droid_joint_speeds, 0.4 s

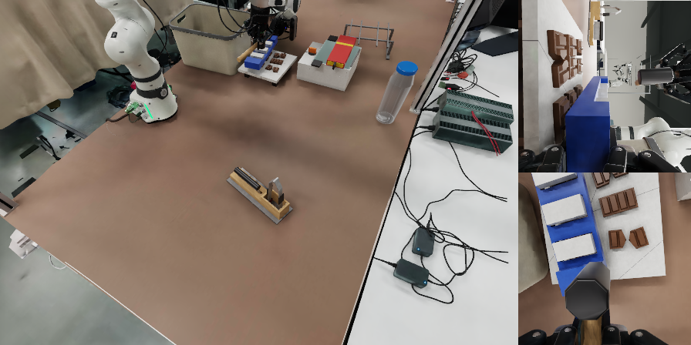R joints 22 -4 27 -136 10 126 -40, 285 -158 206, -14 1 -99, 98 -11 -14, 19. L joints -34 33 -8 -153 -137 90 96, 227 61 102, 11 -99 -2, 1 -2 100, 33. Camera 862 -1147 851, -31 50 -81, 88 48 -3

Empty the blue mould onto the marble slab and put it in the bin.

[-0.01, -0.21, -0.25, -0.24, 0.29, 0.26, -0.52, 1.00, 0.00, -0.07, -0.01, -0.03, -0.01, 0.03, -0.03, 0.99]
